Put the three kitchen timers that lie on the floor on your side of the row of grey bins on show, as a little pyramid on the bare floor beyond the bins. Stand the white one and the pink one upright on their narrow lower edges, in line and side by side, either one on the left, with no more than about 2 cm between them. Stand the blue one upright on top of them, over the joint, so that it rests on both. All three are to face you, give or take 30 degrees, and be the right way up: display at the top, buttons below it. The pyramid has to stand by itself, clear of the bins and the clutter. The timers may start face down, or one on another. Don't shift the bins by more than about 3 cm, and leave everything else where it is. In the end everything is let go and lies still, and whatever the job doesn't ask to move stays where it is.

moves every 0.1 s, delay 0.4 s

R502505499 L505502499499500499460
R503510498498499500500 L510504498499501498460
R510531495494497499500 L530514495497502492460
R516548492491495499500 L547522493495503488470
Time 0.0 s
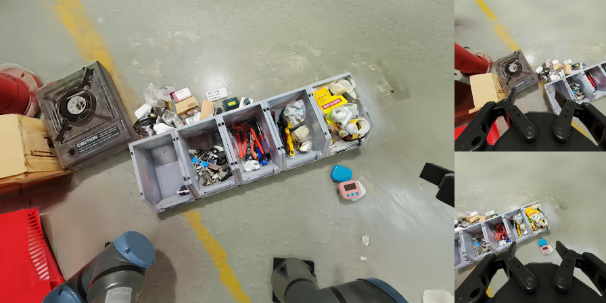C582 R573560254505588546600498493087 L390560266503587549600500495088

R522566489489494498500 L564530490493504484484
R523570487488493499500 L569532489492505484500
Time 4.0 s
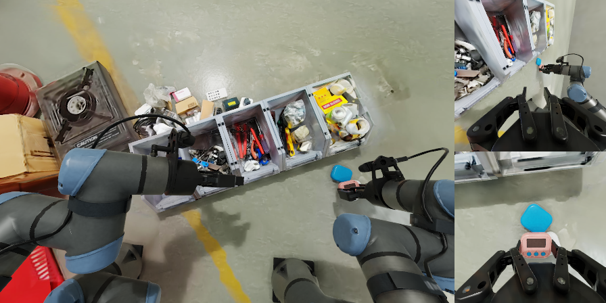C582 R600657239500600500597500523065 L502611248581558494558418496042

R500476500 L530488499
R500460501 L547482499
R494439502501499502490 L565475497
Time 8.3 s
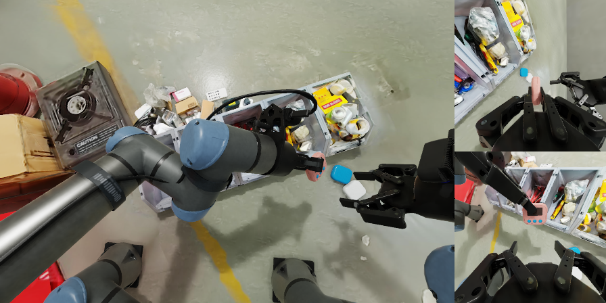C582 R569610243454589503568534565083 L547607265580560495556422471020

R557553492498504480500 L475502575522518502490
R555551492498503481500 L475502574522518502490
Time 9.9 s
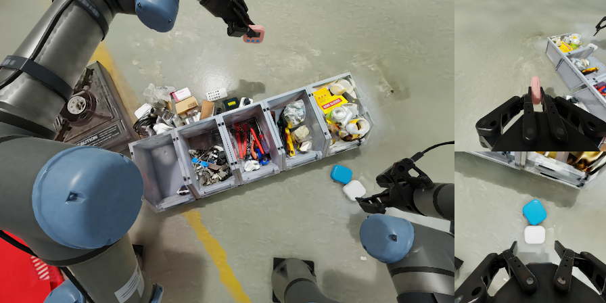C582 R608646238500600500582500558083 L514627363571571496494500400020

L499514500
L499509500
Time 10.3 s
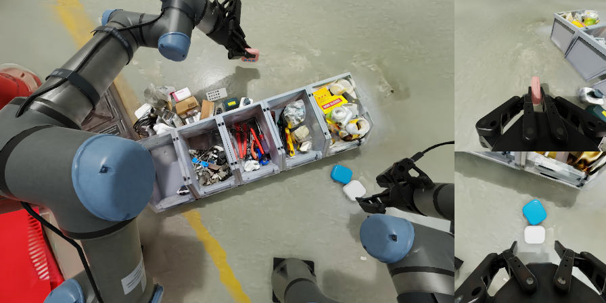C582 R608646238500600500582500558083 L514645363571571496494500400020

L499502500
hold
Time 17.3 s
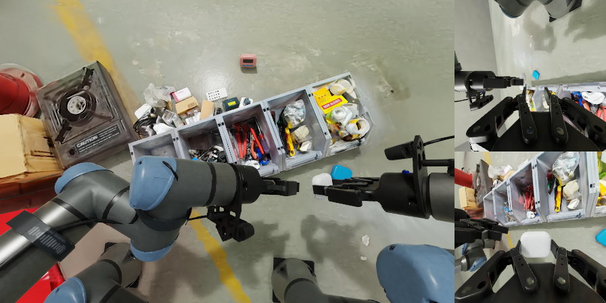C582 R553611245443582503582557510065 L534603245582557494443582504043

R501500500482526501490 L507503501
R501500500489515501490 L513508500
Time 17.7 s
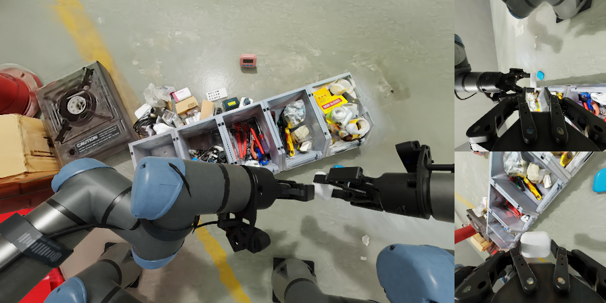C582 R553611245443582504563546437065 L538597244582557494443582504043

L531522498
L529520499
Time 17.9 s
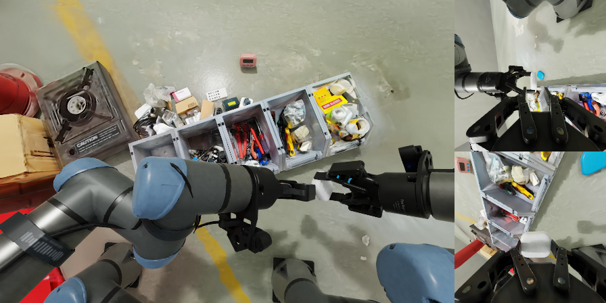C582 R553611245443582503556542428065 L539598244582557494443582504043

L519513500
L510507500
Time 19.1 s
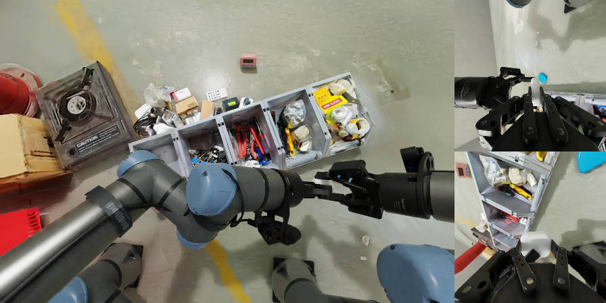C582 R553611245443582504553540426065 L553607243582557495443582503020

R500499500500500500519 L500500501
R501499500500500500519 L501500501
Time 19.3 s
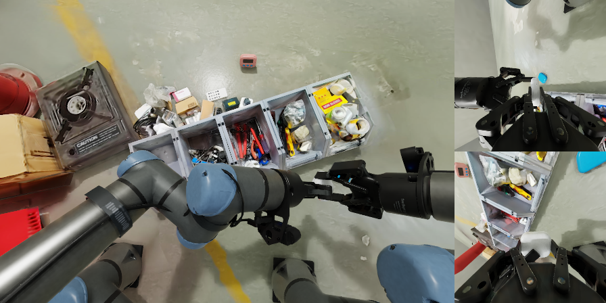C582 R553611245443582504553540426065 L553607243582557495443582503020

R502496500500500500519 L501500501
R504494500500500500515 L500501500
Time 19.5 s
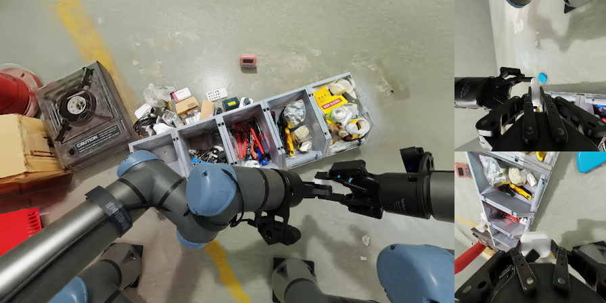C582 R553611245443582504553540426065 L553607243582557495443582503020

R513481500 L499501502
R520471499 L498501504499499500490
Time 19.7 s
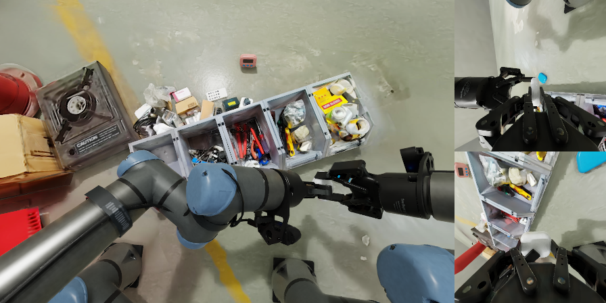C582 R553611244443582504553540426066 L553607243582557495443582503020

R525481501502498497500 L490500521494496501490
R523500502502497494500 L483500536489492502490
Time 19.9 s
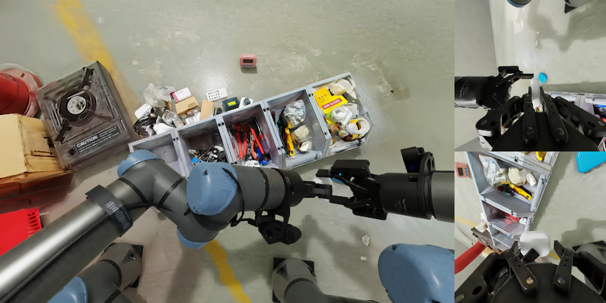C582 R554610244443582503553540425084 L553607243582557495443582503020

R532529506504492487500 L473500556484488503490
R541544509505489482500 L469500564481486504490
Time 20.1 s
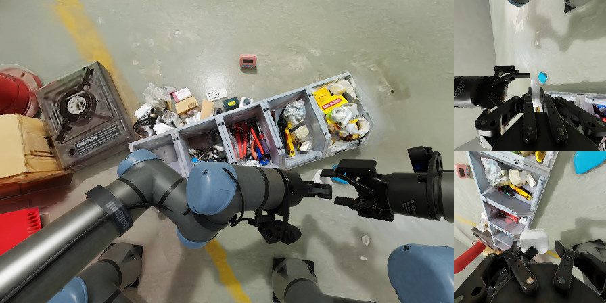C582 R557605244443582503553540425084 L553608244582557495443582503020

R549558510505486477500 L466500571479485504490
R551559510504486476500 L467500570479485504490
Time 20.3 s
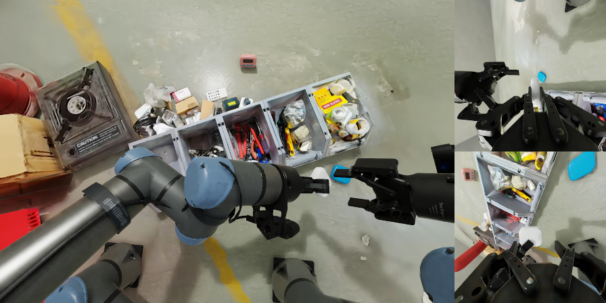C582 R561604244446584503556539427084 L550608250581558495442581495020

R551560510503484476500 L467501570480484504490
R551560510502484477500 L467501570480484505490
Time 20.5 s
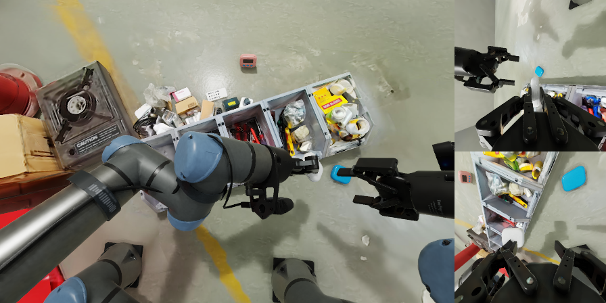C582 R569612246455589503565535432084 L544608261580559495441578480020

R545553509500486480500 L466501570480484505490
R539545508500488482500 L466501570480484504490
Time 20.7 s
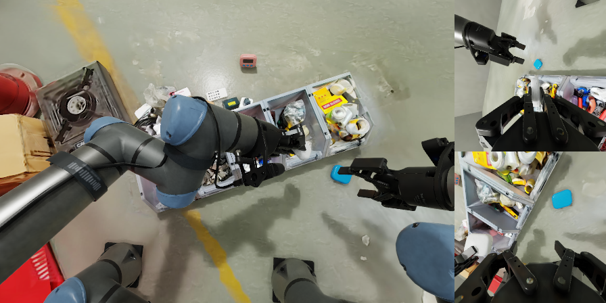C582 R578623248469595502575526439084 L537608274579561495442573464020

R523527505500492489500 L466501570481484504490
R511514502500496495500 L467501570481484504490
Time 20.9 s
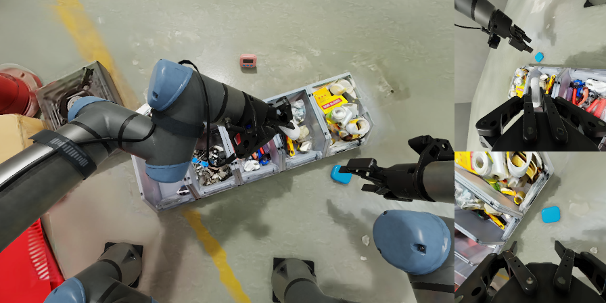C582 R585631249480598501582518446084 L533608284578562495444568453020

R502503500 L467501570481483505490
R501502500 L466501570481483504490
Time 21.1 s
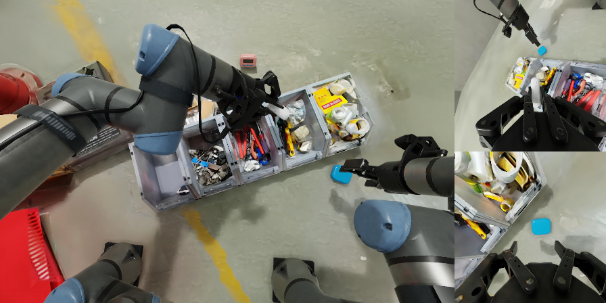C582 R593641251493600500588507454084 L526608297577564495447559439020

L466501570481483504490
L466501570481483504490
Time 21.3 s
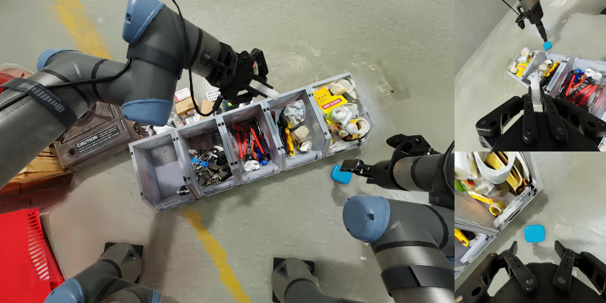C582 R598646252500600500591500458084 L518608314576565495455547424020

L467505570481482505490
L467509569482482505490
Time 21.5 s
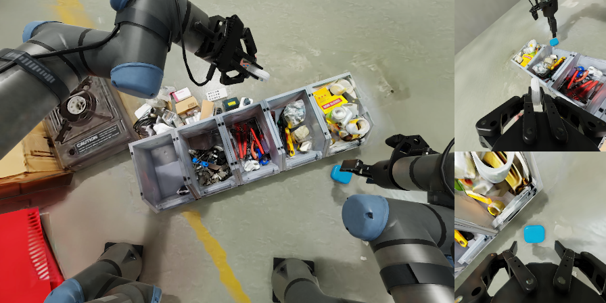C582 R598646252500600500591500458084 L514608323575566495460538417020

L472530559485485504490
L477548548487488503490
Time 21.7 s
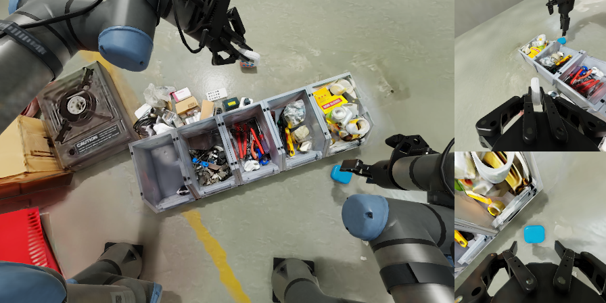C582 R598646252500600500591500458084 L507608336574567495469527409020

L487568526492493501490
L494574513496497500490
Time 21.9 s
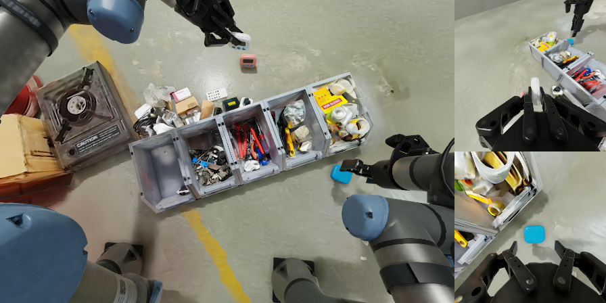C582 R598646252500600500591500458084 L499609353572570495483512402020

L499573501
L500567501
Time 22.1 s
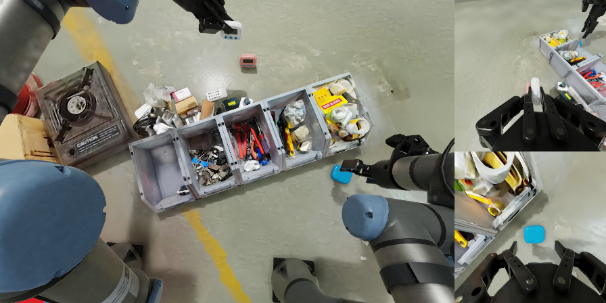C582 R598646252500600500591500458084 L495617362571570495490503400020

L500544499
L501526499
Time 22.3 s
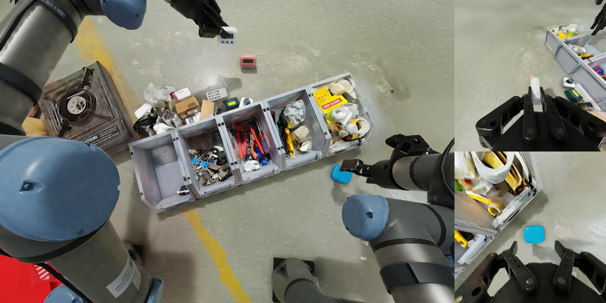C582 R598646252500600500591500458084 L493626365571571495493500400020

L500508499
L500505499
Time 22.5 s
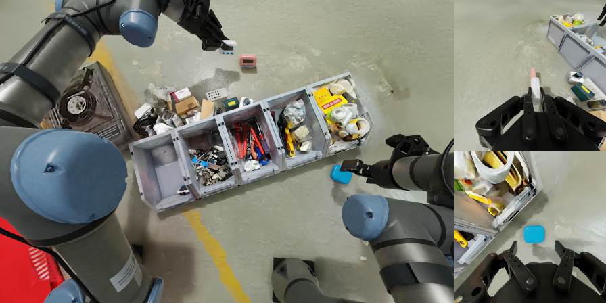C582 R598646252500600500591500458084 L493639365571570495493500400020

hold
hold
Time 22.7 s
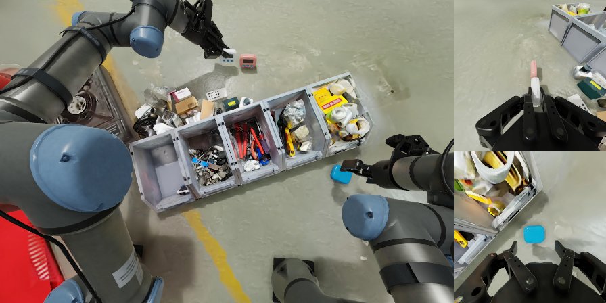C582 R598646252500600500591500458084 L493648365571570495493500400020

hold
hold
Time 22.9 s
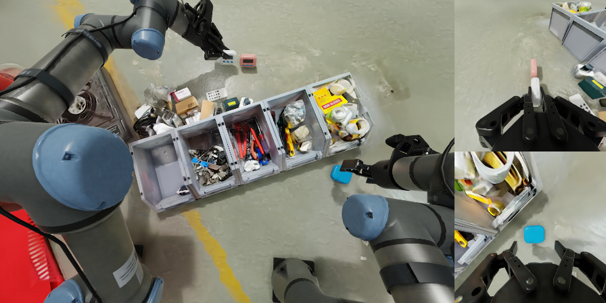C582 R598646252500600500591500458084 L493648365571570495493499400020

R500505500500499500500 L503502500
R500510500 L505503500501499500490
R500522500500498500500 L508506500
R500529501 L509507499
R500533500 L506507500
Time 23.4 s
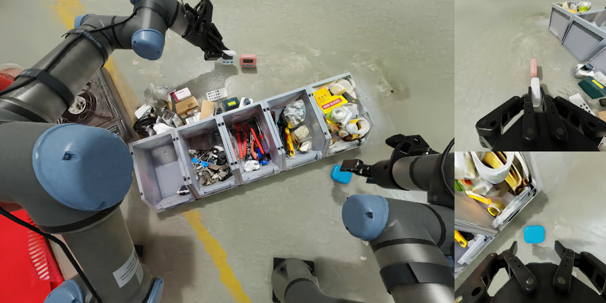C582 R598646252500600500591500458084 L493649365571570495493499400020

R500530500 L503507500
R500523500 L501505501
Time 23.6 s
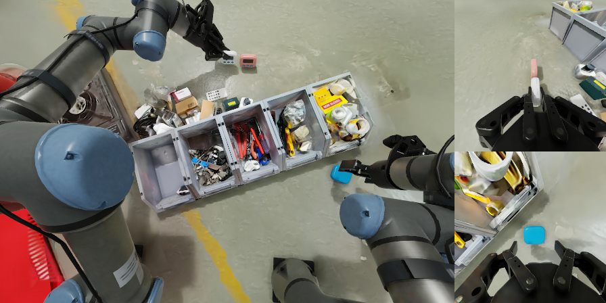C582 R598650252500600500591500459084 L494650365571570496494500400020

R500517500 L500502501
R500507500500499500460 L500501500500500501523
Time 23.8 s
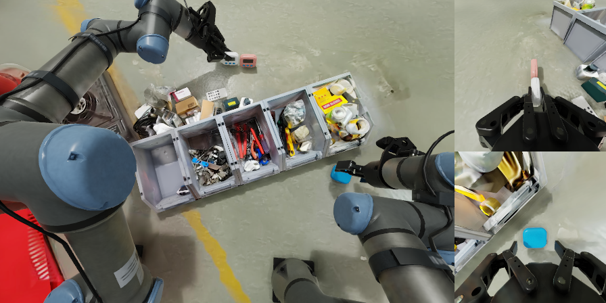C582 R598654252500600500592500460084 L495651365571570496494500400020

R500502500500499500460 L500501500500500501523
R500499500500500500460 L501500500500500500523
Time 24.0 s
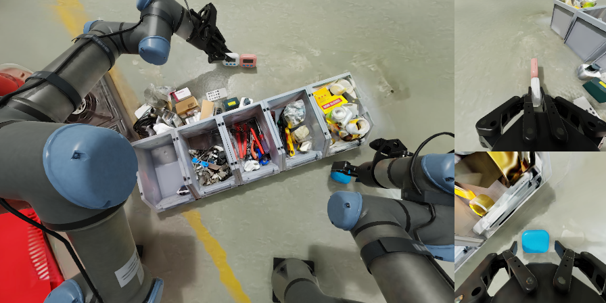C582 R598660252500600500592500460084 L496652365571570496494500400020

R500499500500500500460 L501499500500500500515
R500499501500500500460
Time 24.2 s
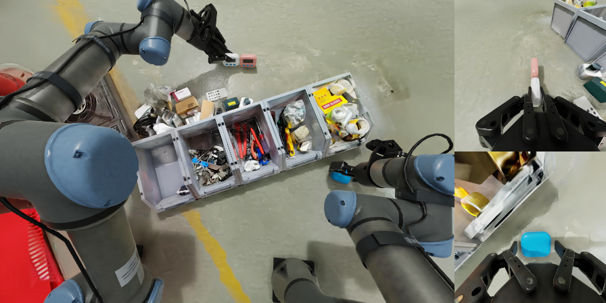C582 R598663252500600500592500460083 L496653365571570496494500400020

R500499501500500499460
R500499501500500499460
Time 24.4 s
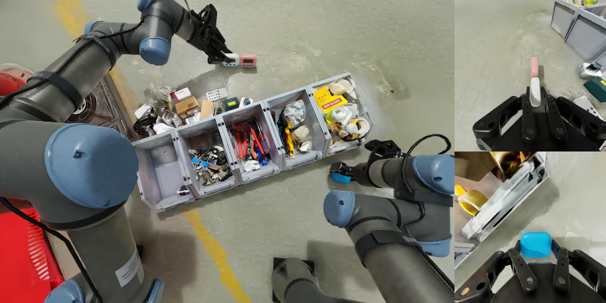C582 R598663252500600500592500461067 L496653365570571496494500400033

hold
hold
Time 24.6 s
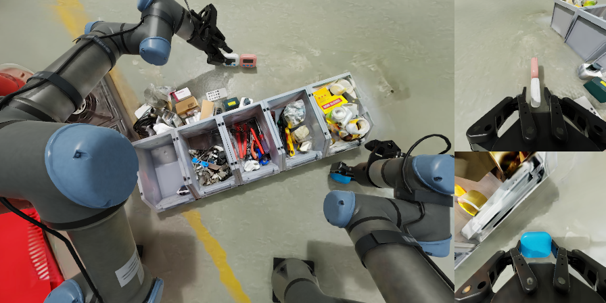C582 R598663252500600500592500461065 L496653365571571496494500400043

hold
R499496500 L500495500
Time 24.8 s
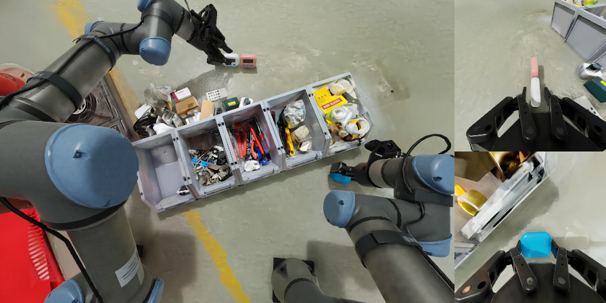C582 R598663252501600500592499461065 L496653365571571496494500400043

R499492500 L500489500
R500474500 L500466500
